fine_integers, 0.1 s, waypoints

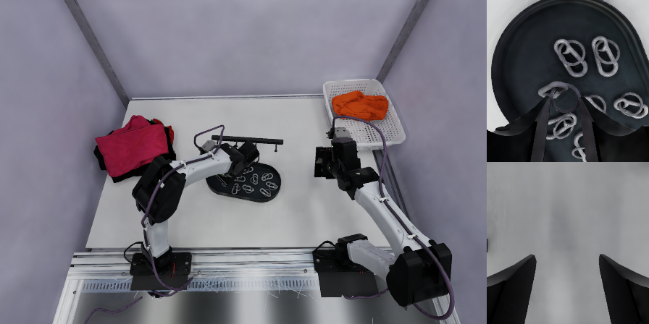R 286 -264 144, 73 -1 -69, 0 -100 1, 60. L 308 91 57, 46 35 -81, 74 -66 13, 28. Camera -177 13 955, 52 1 -86, -1 -100 -2
28595,-26439,14386,28760,71,12373,5961,30830,9102,5676,-26025,-12291,-8992,2819

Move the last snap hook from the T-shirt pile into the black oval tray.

28491,-26382,14351,28813,193,12403,6032,30285,9797,4077,-25890,-11831,-8239,0
